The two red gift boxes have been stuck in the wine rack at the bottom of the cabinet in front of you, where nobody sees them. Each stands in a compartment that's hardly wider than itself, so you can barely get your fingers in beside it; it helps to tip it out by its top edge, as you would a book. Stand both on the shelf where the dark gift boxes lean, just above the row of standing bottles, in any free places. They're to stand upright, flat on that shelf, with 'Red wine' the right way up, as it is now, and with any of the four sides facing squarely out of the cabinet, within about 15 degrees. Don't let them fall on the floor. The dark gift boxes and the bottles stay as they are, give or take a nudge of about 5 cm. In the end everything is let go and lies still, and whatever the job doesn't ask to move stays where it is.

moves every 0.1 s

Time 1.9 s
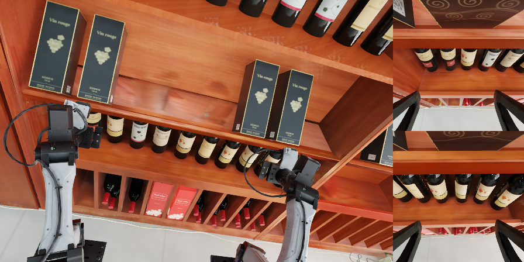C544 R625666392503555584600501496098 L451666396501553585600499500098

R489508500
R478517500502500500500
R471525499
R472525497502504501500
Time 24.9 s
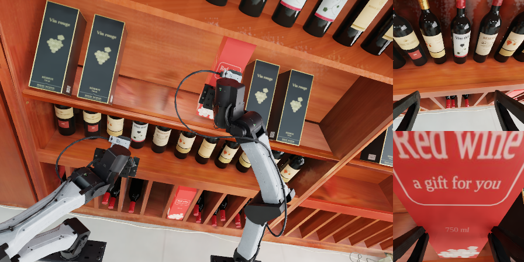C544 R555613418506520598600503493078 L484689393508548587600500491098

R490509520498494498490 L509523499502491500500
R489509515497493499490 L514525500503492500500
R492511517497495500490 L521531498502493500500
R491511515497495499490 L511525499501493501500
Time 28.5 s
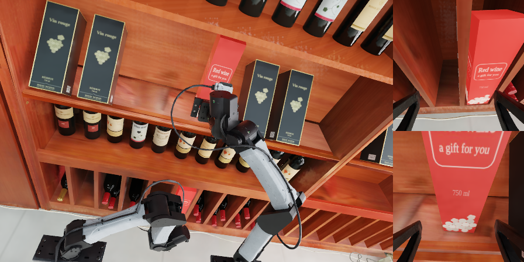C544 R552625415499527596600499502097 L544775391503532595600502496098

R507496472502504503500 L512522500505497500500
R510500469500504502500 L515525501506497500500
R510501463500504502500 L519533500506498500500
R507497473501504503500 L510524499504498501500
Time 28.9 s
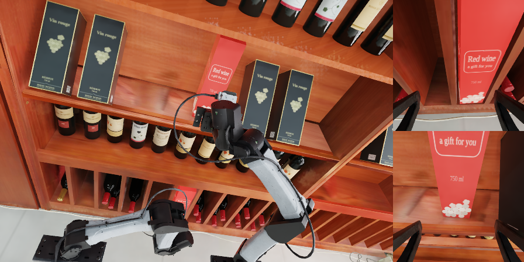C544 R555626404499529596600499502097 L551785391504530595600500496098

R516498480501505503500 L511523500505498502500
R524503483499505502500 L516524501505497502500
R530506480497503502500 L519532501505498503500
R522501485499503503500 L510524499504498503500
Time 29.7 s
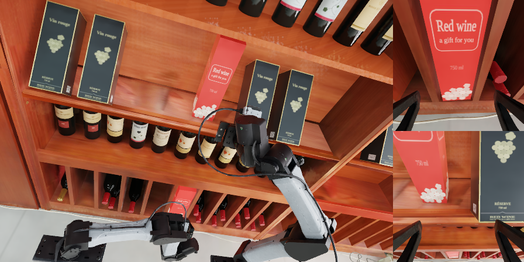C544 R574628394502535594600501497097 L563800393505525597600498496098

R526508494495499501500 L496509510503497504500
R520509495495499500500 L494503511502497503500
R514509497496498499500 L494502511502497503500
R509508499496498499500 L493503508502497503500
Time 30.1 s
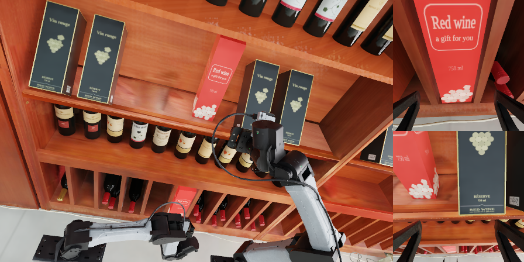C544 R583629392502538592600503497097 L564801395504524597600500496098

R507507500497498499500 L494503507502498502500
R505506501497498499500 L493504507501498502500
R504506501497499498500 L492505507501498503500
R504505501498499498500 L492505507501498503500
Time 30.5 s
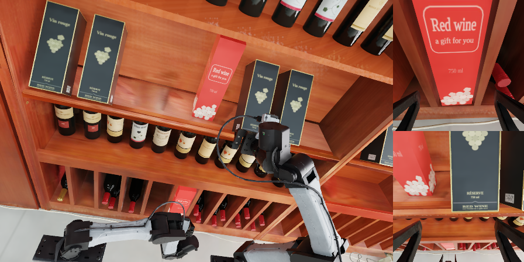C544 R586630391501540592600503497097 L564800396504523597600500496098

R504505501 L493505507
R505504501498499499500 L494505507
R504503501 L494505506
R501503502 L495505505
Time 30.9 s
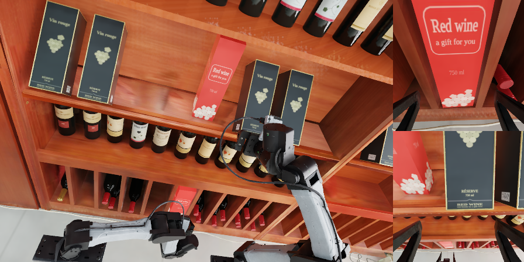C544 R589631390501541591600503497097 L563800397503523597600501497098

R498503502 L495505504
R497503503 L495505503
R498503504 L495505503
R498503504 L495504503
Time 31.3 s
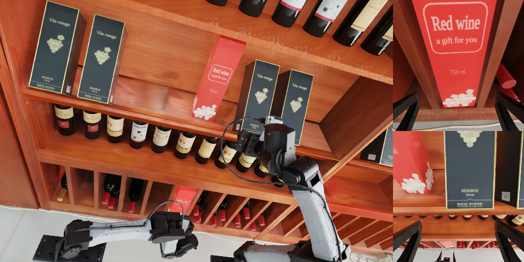C544 R589631390500542591600503498097 L562801398502523597600502497098

R498503504 L497502502
R498503503
R498503503
R499502502
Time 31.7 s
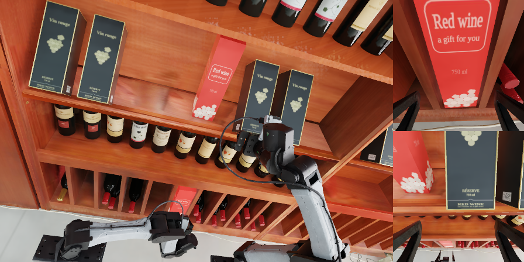C544 R589632391500542591600502498097 L562802398502522597600502498098

hold
hold
hold
L496503503500500500460
L493507506500500500460
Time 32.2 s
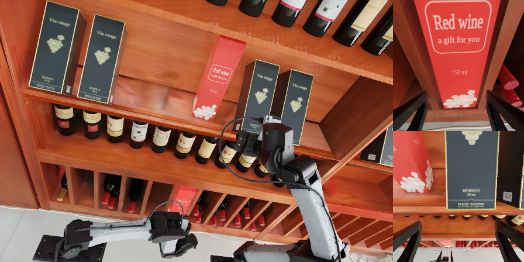C544 R589632391501543591600502498097 L562802398502522598600501498077

L490511508500500501460
L489513509499500502460
L492512510499501502460
L495510511499502501472
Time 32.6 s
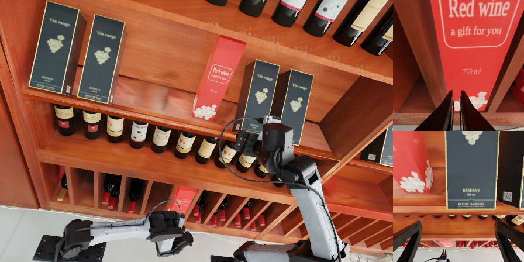C544 R588632391501543590600502498097 L558805402500521598600501500012

L499507513498502501488
L500505514498502502500
L503503513
L503502511499503501500
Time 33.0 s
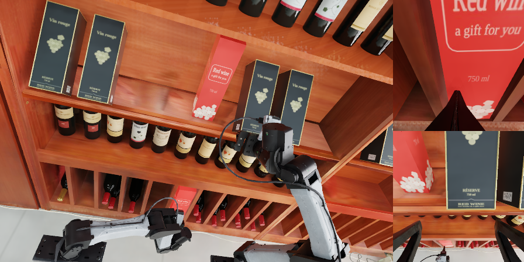C544 R588632391501543590600502498097 L557806407500521598600501500000

L503503508499503501500
L502503506498503501500
L502502504498502501500
L503502502
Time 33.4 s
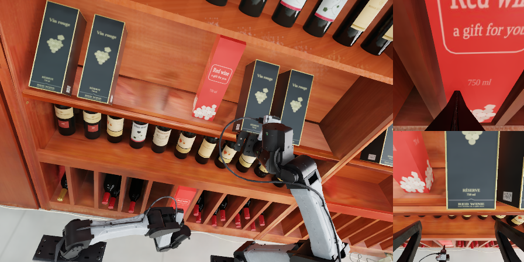C544 R588632391501543590600502498098 L556806409500522598600501500000

L503501501
L503501501
L503501495
L503501489
L503500481
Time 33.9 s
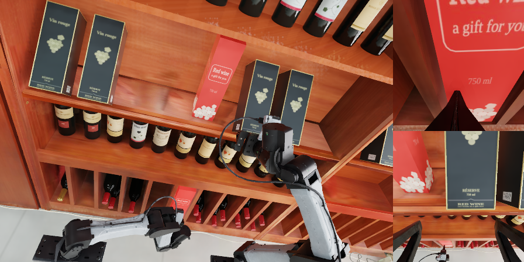C544 R589632391501543591600502498098 L556807409500522598600503500000

L501499474
L506492468500501499540
L511482470501500497540
L515474478502498495540
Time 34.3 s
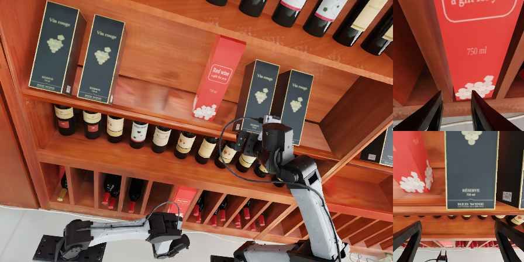C544 R589632391501543591600502498098 L555810399502525597600509496044

L521465489503498492540
L523461495503497491540
L517469501503498494529
L511476503503498494514
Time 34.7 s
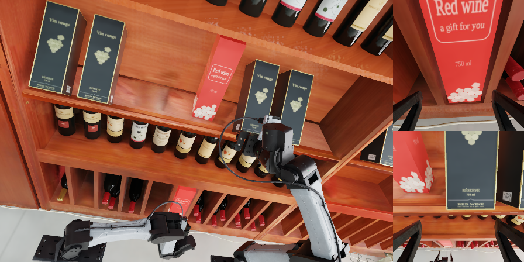C544 R589632391501543591600502498098 L560805398502524597600505497095

L507483504502499496505
L506484505502499497500
L507485506502499497500
L506486507
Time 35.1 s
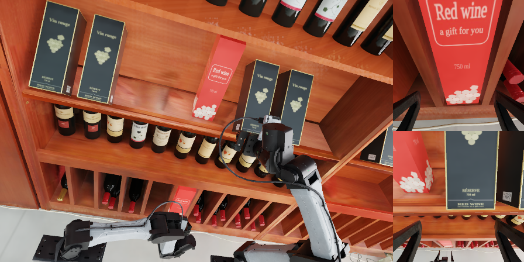C544 R589632391501543591600502498098 L560804398502523597600503497097

L506487508
L507487506
L508487504
L508488503
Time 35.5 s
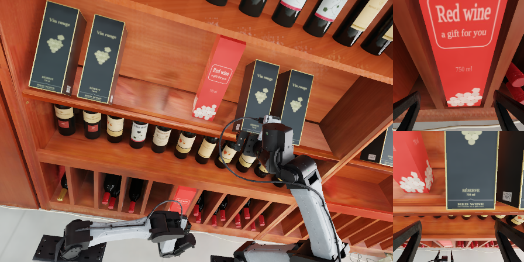C544 R589632391501543591600502498098 L560803399501523597600504498097

L508488503
L508488503
L508488503
L508488502
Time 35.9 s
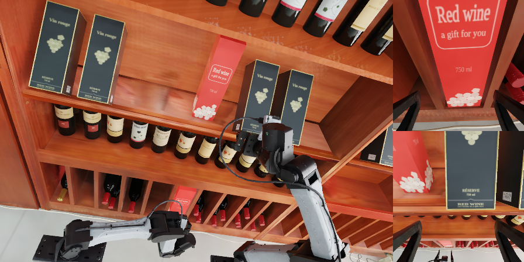C544 R589632391501543591600502498098 L560803399501523597600504498097

L508489502
L507490502
L505493501
L502497501
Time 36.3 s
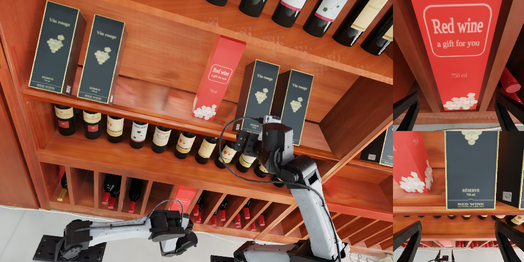C544 R589632391501543591600502498098 L562801400502522597600502498097

hold
hold
hold
L501500504500500500488
L502499507500500501488
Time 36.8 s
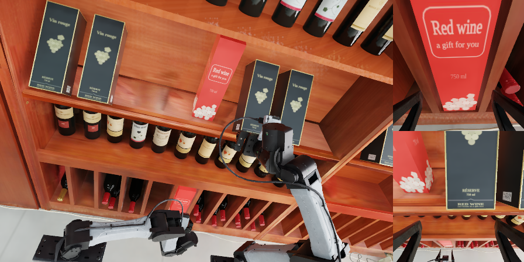C544 R589632391501543591600502498098 L562800400501522598600501498089

L502500510500500501494
L501502510
L500504509
L499506506
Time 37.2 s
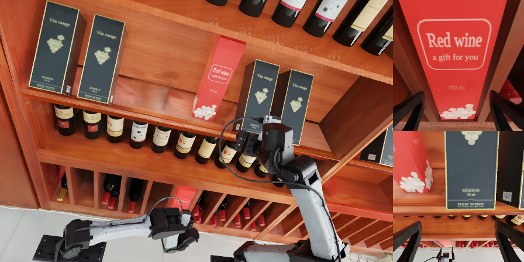C544 R589632391501543591600502498098 L563798404500521598600500500086

L498508505498502502500
L498510505498502502500
L498509503498502502500
L498509500498502502500
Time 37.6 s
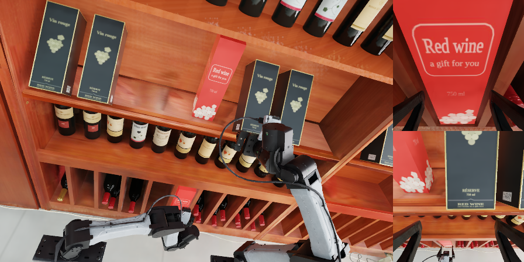C544 R589632391501543591600502498098 L563798406500521598600500500086

L497511498498502502500
L497511497498502502500
L497510497498502502500
L497510497499502502500
L497510498
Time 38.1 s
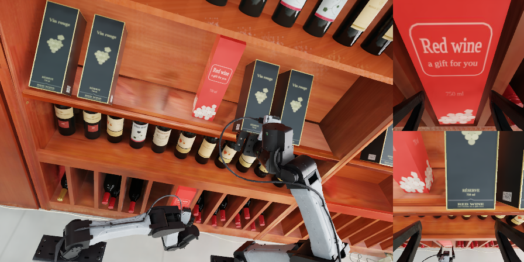C544 R589632391501543591600502498098 L564798406501521598600500499086

L496510497
L495510497
L495510498
L496507498
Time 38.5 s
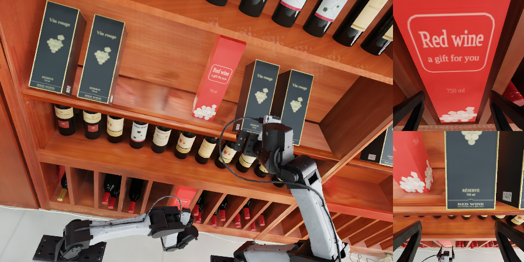C544 R589632391501543591600502498098 L563799406502522598600501498086

L498504499
hold
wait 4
L499500503
L499500507
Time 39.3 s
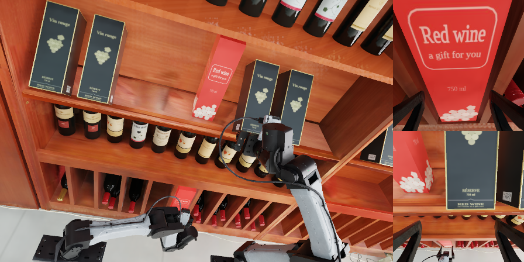C544 R589632391501543591600502498098 L563800406502522598600501498086

L499500507
L499500505
L499500502
hold
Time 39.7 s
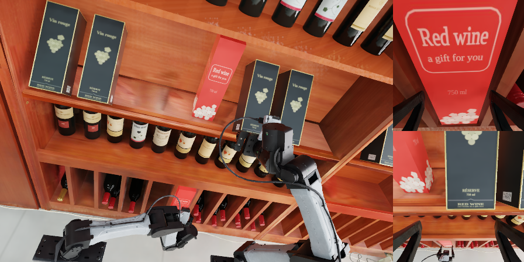C544 R589632391501543591600502498098 L563800407502522598600502498086

L500501501499500500505
L499501501499500500505
hold
hold
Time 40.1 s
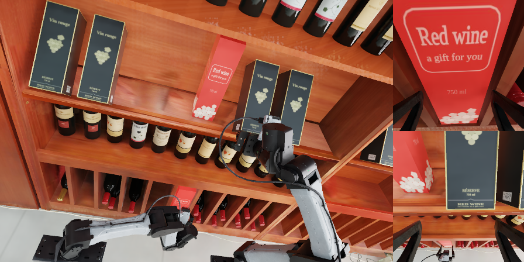C544 R589632391501543591600502498098 L563800407502522597600502498090

hold
hold
L500499504
L500499507
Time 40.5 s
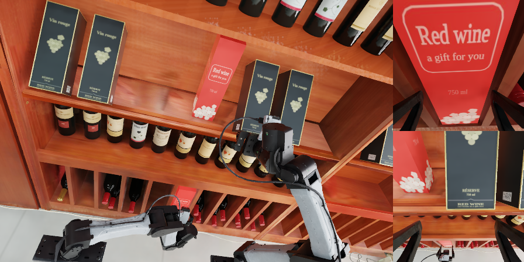C544 R589632391501543591600502498098 L563801408502523597600502498090

L501499507
L502498508
L501498509
L501499510
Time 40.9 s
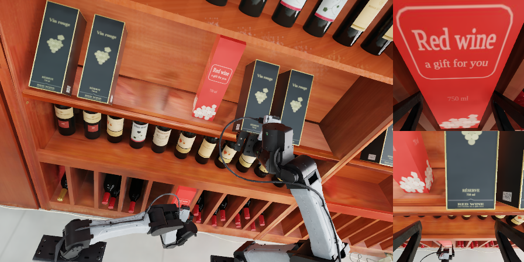C544 R589632391501543591600502498098 L563800410502523597600501498090

L501500508
L501500508
L501499508
L501499508
L501499508
L501499508
L501499508
L501499508
L501499508
L501499508500500500495
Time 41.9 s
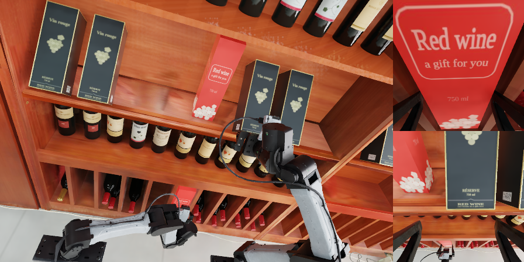C544 R589632391501543591600502498098 L563800410501523597600501498089

L501499508500500500495
L501499506
hold
hold
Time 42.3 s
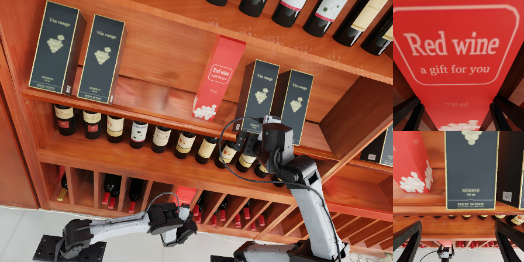C544 R589632391501543591600502498098 L563800412501523597600501498085

hold
L501500501501501500460
L501500501500501500460
L499500499500500501460
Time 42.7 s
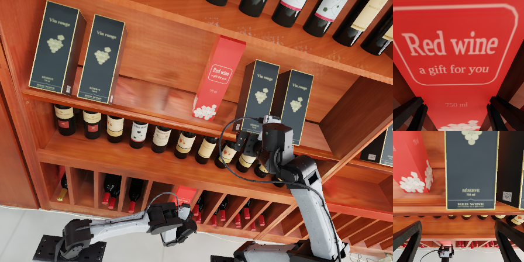C544 R589632391501543591600502498098 L563800413502523597600501497078

L499500497500500500460
L499500497500500500460
L500500500
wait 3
L500493497
L499486495
L499484493
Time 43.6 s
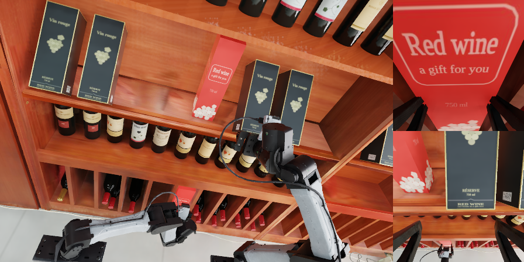C544 R589632391501542591600502498098 L562800412502523597600502497078

L501482492
L503483480
L503483469502498498490
L503483459503497498490
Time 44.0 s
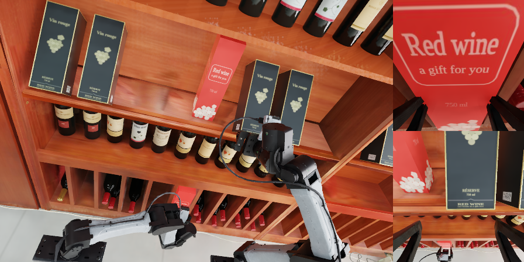C544 R589632391501542591600502498098 L562800406503525597600504495078

L502482455503497497490
L501482454503496496490
L501482470503496495490
L500480470504496494490
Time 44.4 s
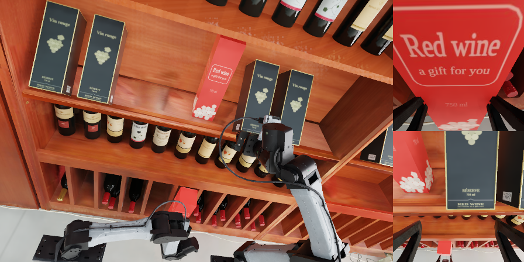C544 R589632391501542591600502498098 L562800393503526597600506496078

L499478465504497495490
L499476458504497494490
L499476469505497493490
L489457482507496487490
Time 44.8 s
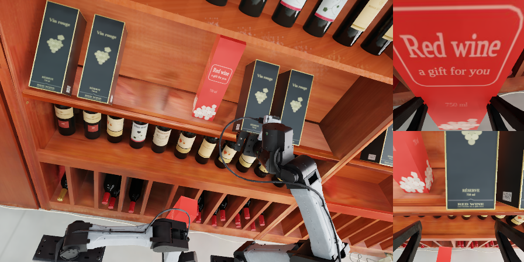C544 R589632391501542591600502498098 L559801381504529596599512493078

L478437491507495488490
L470423498507494490490
L472418500508495490490
L475417501507496491490
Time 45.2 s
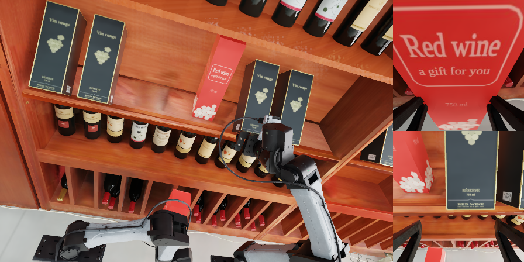C544 R589632391501542591600502498098 L548783379503528596600506495078

L473418501507497494490
L476418502506497495490
L477418503506497497490
L479418503506496498490
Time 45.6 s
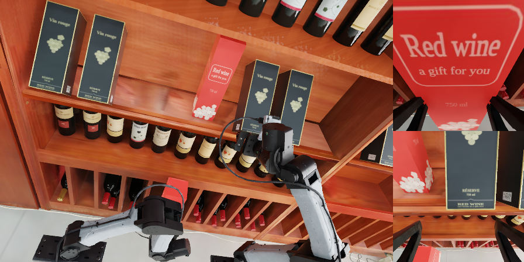C544 R589632391501542591600502498098 L542763379504527596600502495078

L478419503505497499490
L478420503505497498490
L477421503505497498490
L476423502505497498490
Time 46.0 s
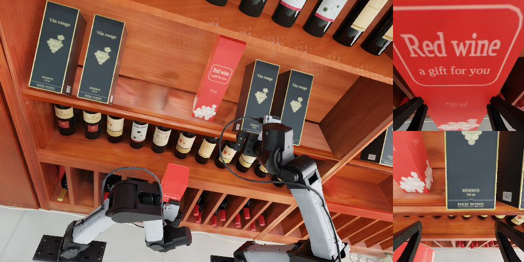C544 R589632391501542591600502498098 L536737379504527596600504495078

L475424502505497498490
L475425502505497497490
L474426503505497497490
L474427503504497498490
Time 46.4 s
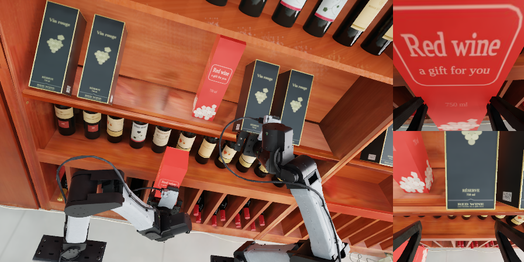C544 R589632391501542591600502498098 L529714380503526597600504496078

L474427504504497498490
L479424505505498496490
L482420505505498494490
L481420505504499496490
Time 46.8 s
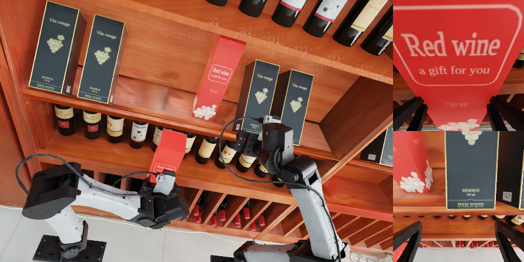C544 R589632391501542591600502498098 L522693381502525597600505497078

L480421505504499496490
L479421506504499496490
L477422506504499497490
L477423506503499497490
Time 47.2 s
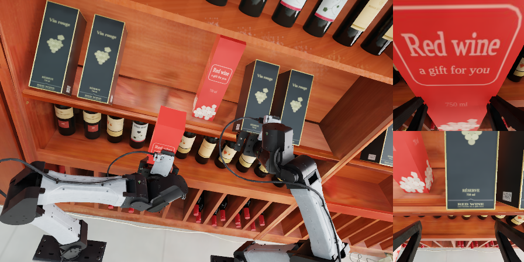C544 R589632391501542591600502498098 L516670383502523597600504497078

L476424505503499497490
L476424505503499496490
L475424504503500497490
L474424504504500497490
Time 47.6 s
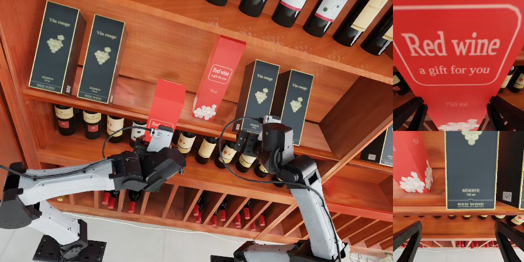C544 R589632391501542591600502498098 L510648386501522597600503498078

L473425504504500497490
L474428504503500498490
L477432504
L483443503
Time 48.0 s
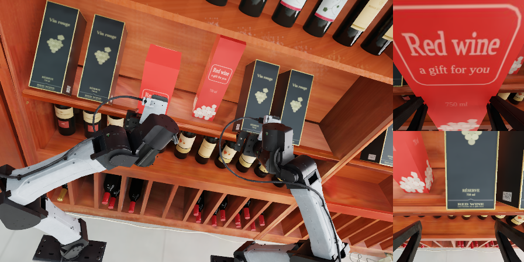C544 R589632391501542591600502498098 L502625388500520598600502499078

L486454502
L491472501
L495485500
L497493498
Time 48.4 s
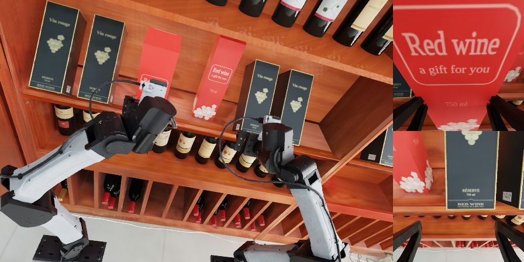C544 R589632391501542591600502498098 L500617389501520598600502498078

L497494498
L495493498
L494492497
L494494497
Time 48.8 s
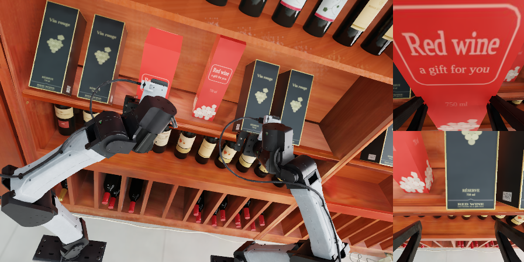C544 R589632391501542591600502498098 L501616389502520598600502498078

L495496498
L496497498
L496497498
L496498499
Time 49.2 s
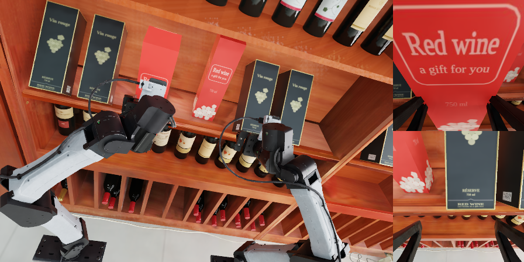C544 R589632391501542591600502498098 L500616389502520598600501498078

L498498499
hold
hold
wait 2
L500500513
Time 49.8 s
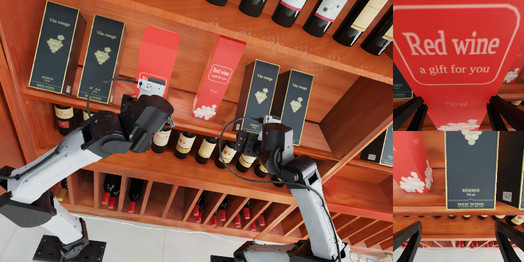C544 R589632391501542591600502498098 L499615388502519598600501498078

L501500526
L503503537
L511510542496505505490
L517514542494507506490
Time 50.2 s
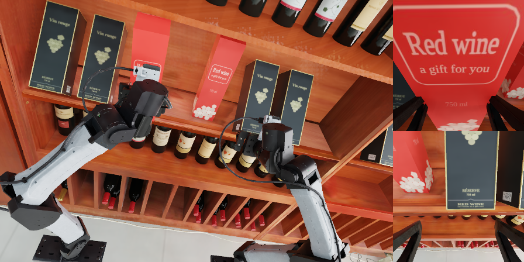C544 R589632391501542591600502498098 L495613400495518598600498505078

L519512543494508505490
L517506543496508502490
L513502541498507500490
L512501541498507500490
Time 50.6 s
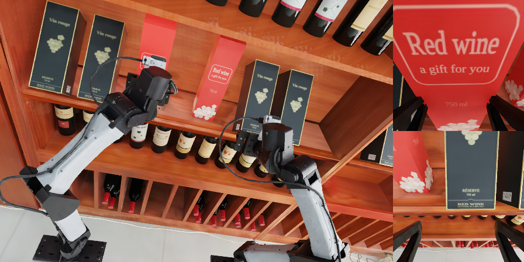C544 R589632391501542591600502498098 L496615413496521598600501504078

L512503543498507500490
L512503540498507500490
L512510534499507500490
L512514529499507499490
